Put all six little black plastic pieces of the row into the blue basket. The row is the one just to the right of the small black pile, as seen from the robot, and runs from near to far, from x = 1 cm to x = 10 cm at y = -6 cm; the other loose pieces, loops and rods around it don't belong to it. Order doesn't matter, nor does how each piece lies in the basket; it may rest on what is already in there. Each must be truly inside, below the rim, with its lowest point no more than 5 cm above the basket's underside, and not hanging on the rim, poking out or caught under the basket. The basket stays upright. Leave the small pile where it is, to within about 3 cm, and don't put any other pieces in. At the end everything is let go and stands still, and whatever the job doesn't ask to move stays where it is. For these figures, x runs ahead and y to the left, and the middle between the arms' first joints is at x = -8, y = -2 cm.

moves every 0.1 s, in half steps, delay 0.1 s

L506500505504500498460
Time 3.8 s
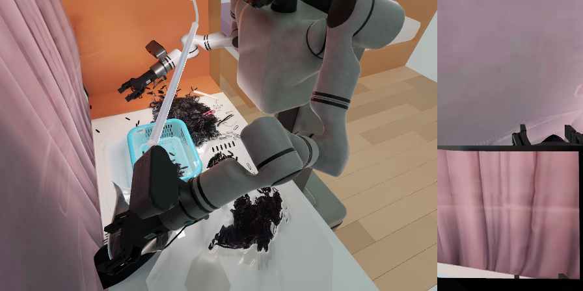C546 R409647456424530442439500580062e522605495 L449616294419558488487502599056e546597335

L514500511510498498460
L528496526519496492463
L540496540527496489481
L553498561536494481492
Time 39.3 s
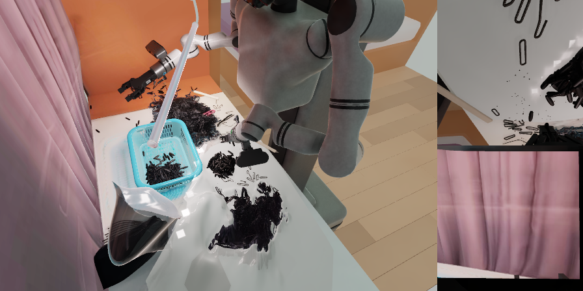C546 R409647456424530442439500580062e522605495 L510673421485577562403500476005e563600336

L499496502
hold
hold
hold
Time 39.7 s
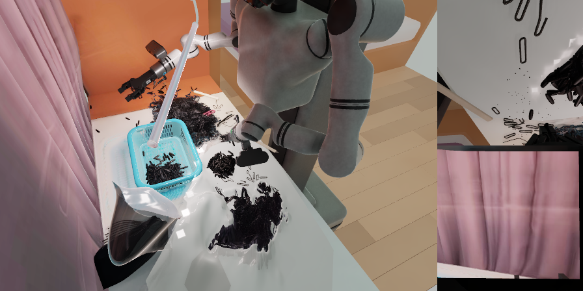C546 R409647456424530442439500580062e522605495 L510672421485577562403500476005e562600335

L493490496
L487478494
L463460485500496503500
L442448479500494503500
L418448474499490504500
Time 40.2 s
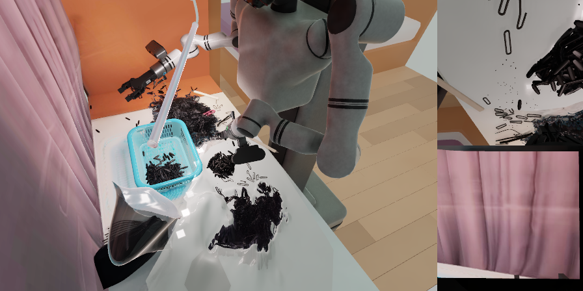C546 R409647456424530442439500580062e522605495 L502664418482576562404499473005e558598334

L403450470499488504500
L393464470499486507500
L390476470499484507500e458504520
L389498471501482508500e465512531
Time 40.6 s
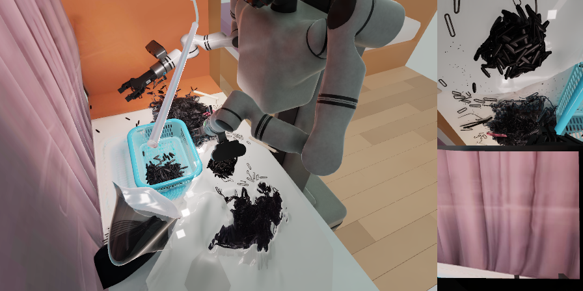C546 R409647456424530442439500580062e522605495 L476656410469575558408493461005e548597334

L391518478502480510500
L404544481502482507500
L419562485502486507500
L447564495503490503500
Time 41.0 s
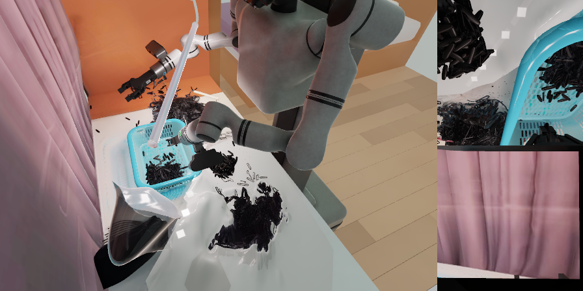C546 R409647456424530442439500580062e522605495 L458665405459573555414488451005e542598340

L465556502503494500500
L479538506
L488524508
L495510506500500500514e487492494
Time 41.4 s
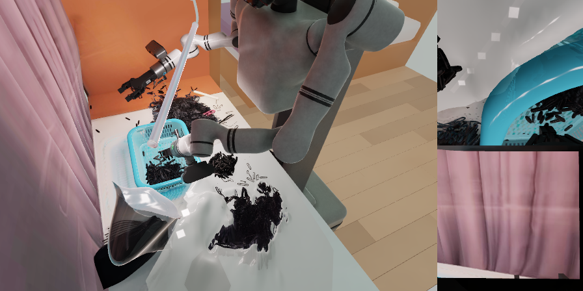C546 R409647456424530442439500580062e522605495 L453674404457572554415488449005e538599344

L499502504500498500508e491488485
L497498495
L498500496
hold
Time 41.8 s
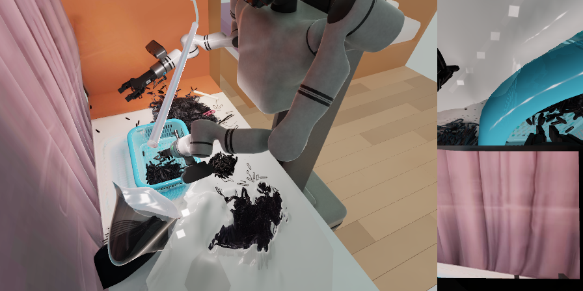C546 R409647456424530442439500580062e522605495 L453674405457572554415488448013e537598343

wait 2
L507488501
L513474503
L533448504498504499500
L551428508500508497500
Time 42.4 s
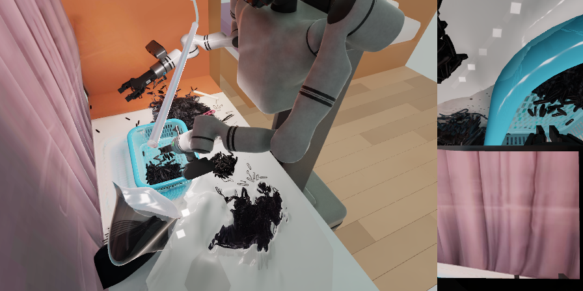C546 R409647456424530442439500580062e522605495 L457665408458572556414489449013e540597339

L583434516497514495500
L611448526496518492500
L626480533496522492500
L630506534496522492500
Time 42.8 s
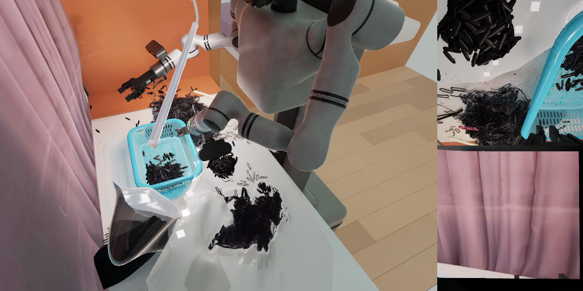C546 R409647456424530442439500580062e522605495 L481656415470574560407493463013e548596334

L629530535498518490500
L622542537499516492500e566526520
L606552535499514492500e566528530
L591554538501510493500
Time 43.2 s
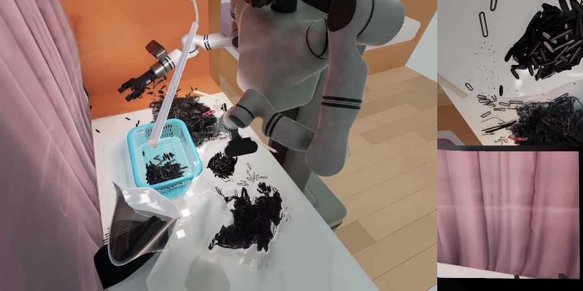C546 R409647456424530442439500580062e522605495 L503664422482577562403498474013e557599335

L563554528501506496500
L542550519
L522536511
L514524509
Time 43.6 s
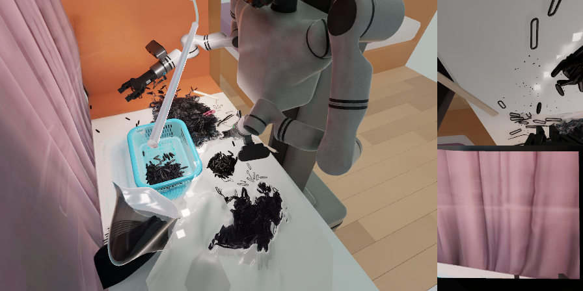C546 R409647456424530442439500580062e522605495 L514674426485577562403499477013e564602339

L502512504
L502504501
hold
hold
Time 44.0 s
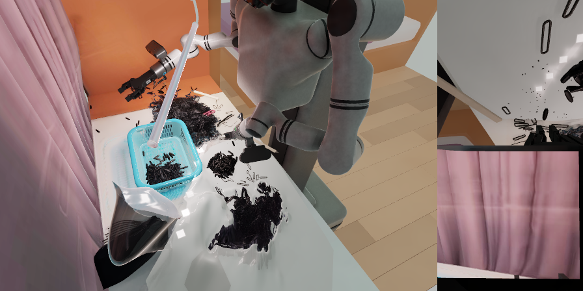C546 R409647456424530442439500580062e522605495 L514675427485577562403499477013e565602340

L502506494
L503512487
L507514482
L505512484
L504510488
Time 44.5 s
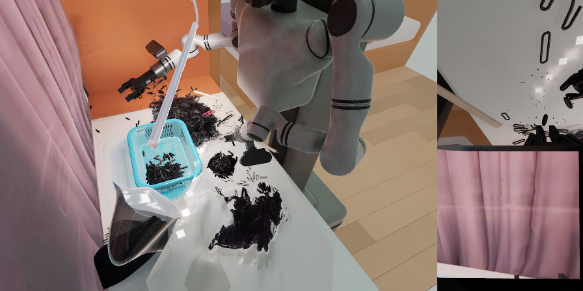C546 R409647456424530442439500580062e522605495 L514677424484576563403499477013e566601339

L503510490
L504508493
L504508493
L504504495500502497495
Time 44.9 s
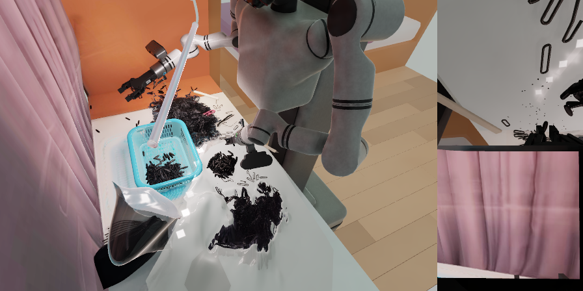C546 R409647456424530442439500580062e522605495 L515678423484576563403499477013e566601338

L503504497500502497495
L500504497500500500495
L500502497500500500495
hold
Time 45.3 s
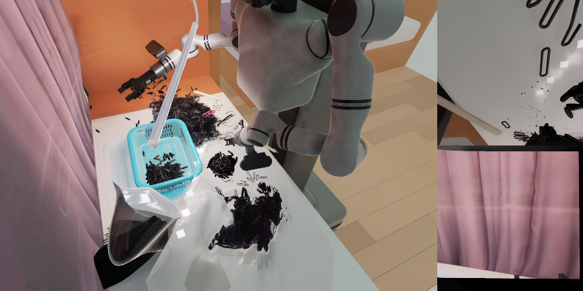C546 R409647456424530442439500580062e522605495 L515679423486576563403500477004e565601337

L501502498
L499494502
L499484504499500502506
L496472505
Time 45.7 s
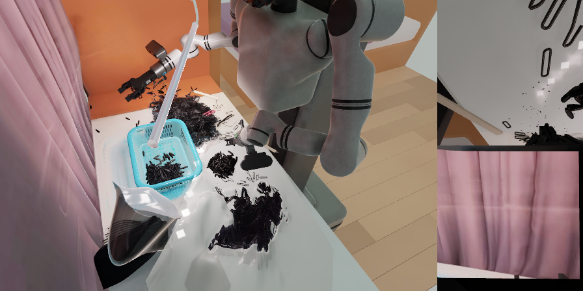C546 R409647456424530442439500580062e522605495 L515677423486577562403500477005e566601337

L499468502
L500476497
L498484499
L498492499
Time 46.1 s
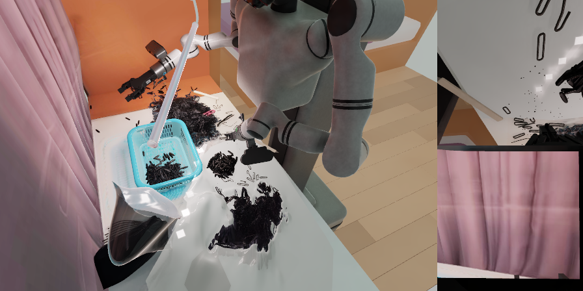C546 R409647456424530442439500580062e522605495 L515672423485577562403500477005e566600336

L498496499
hold
hold
hold
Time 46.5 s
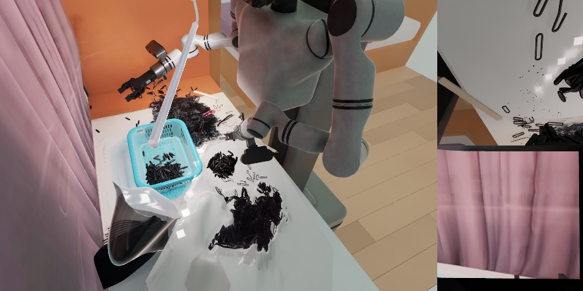C546 R409647456424530442439500580062e522605495 L514672423485577562403500477005e565600336

hold
L491488498
L485476493
L457460486502496501500
L435450478
L409448472500492503500
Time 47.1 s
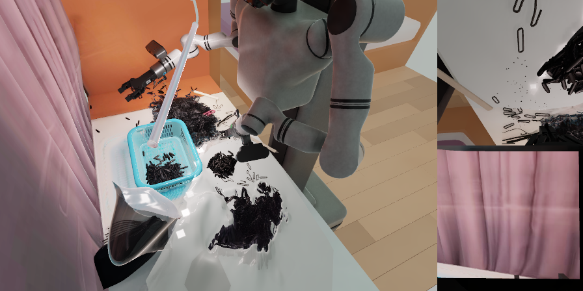C546 R409647456424530442439500580062e522605495 L505664420483576563403500475005e560599334

L393452467502488504500e444492499
L385468463502486504500e450496508
L387476467503484505500
L383492469505480507500
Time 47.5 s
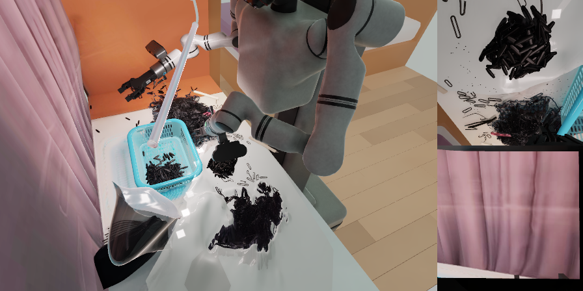C546 R409647456424530442439500580062e522605495 L481657411474575561407496464005e549597334

L379508465505476507500
L396538479503476505500
L411560495505480507500
L443566510505488504500
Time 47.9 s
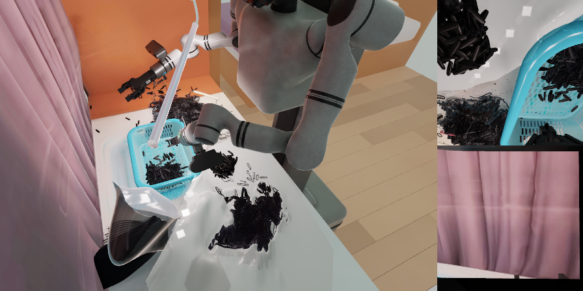C546 R409647456424530442439500580062e522605495 L459664405460572557414492449005e541598339

L464560519503492503500
L481540523
L489524517
L494510511501500498514e484492497
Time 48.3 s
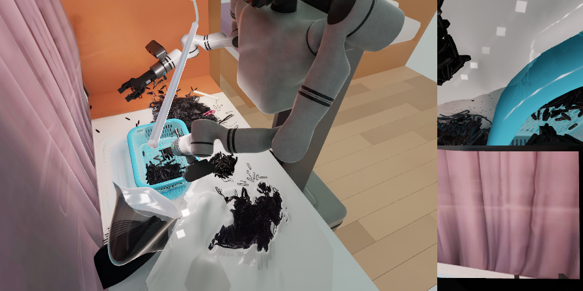C546 R409647456424530442439500580062e522605495 L453674407457571556416492447005e538599346

L499504504501500498508e487488487
L495498496
L498502493
hold
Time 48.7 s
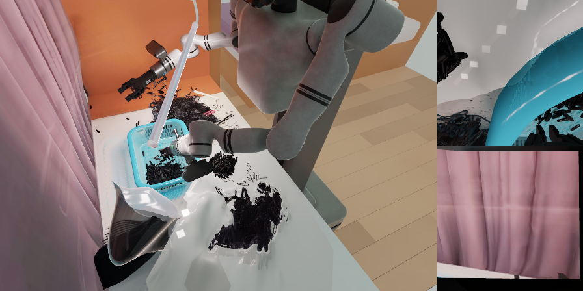C546 R409647456424530442439500580062e522605495 L453674408458571557416493447013e536598345

hold
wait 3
L508482491
L516464480
L548444464499504502500
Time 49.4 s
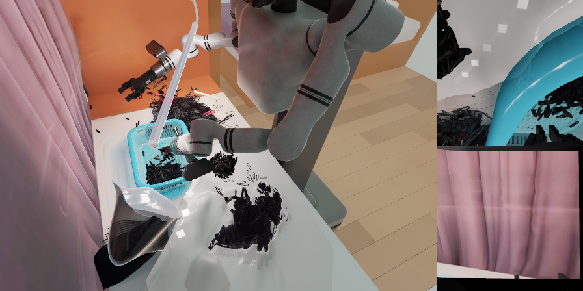C546 R409647456424530442439500580062e522605495 L454670407458570557416493447013e539597341

L579430454497506500500
L596430449497506497540
L602434451497508497540
L594442458497508500536
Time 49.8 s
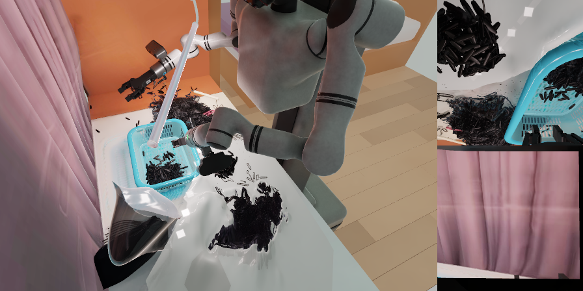C546 R409647456424530442439500580062e522605495 L475652399461570560412492453049e554592327

L584450460498504499518
L561472472498502499507
L541492482
L522498492
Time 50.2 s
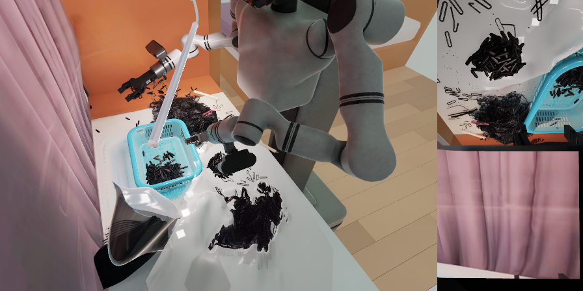C546 R409647456424530442439500580062e522605495 L485646395462570560411492454061e563588322

L508500496
hold
hold
hold
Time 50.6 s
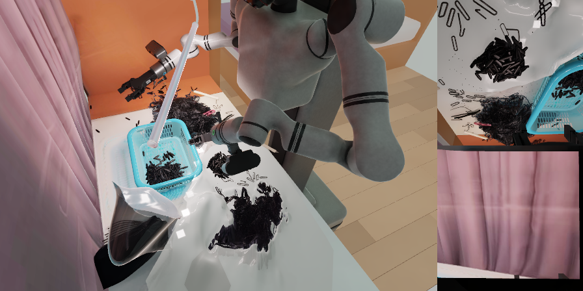C546 R409647456424530442439500580062e522605495 L486646394462571560411492454061e565588321

hold
hold
hold
hold
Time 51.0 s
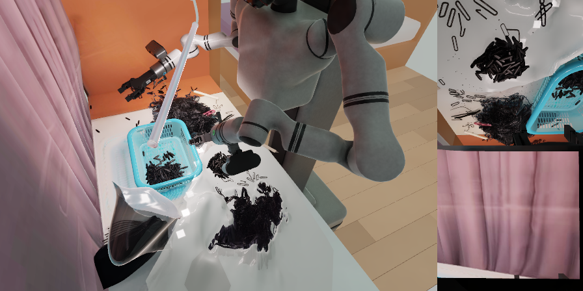C546 R409647456424530442439500580062e522605495 L486646394462571560412492454061e565588321

hold
hold
hold
hold
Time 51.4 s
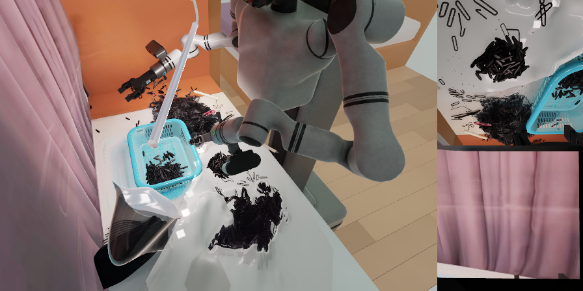C546 R409647456424530442439500580062e522605495 L486646394462571560412492454061e565588321

hold
hold
hold
hold
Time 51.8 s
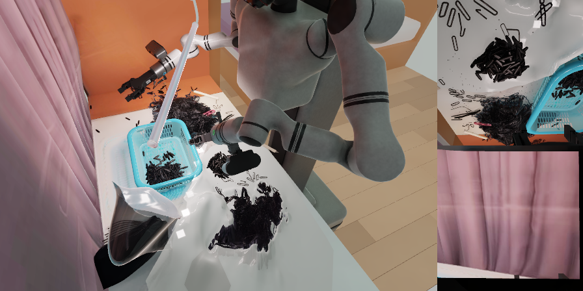C546 R409647456424530442439500580062e522605495 L486646394462571560412492454061e565588321

done
